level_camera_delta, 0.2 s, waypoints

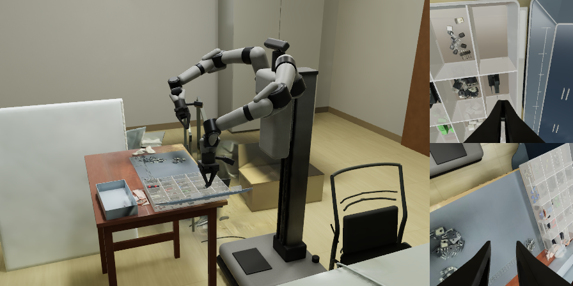R -140 623 1947, 28 82 -49, -7 -49 -87, 24. L -26 747 1556, 1 99 -15, 31 -15 -94, 3. Camera 823, 0 34 94, 100 0 0

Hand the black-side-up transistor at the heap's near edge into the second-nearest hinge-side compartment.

R500500500500500500500 L504521495500499499497
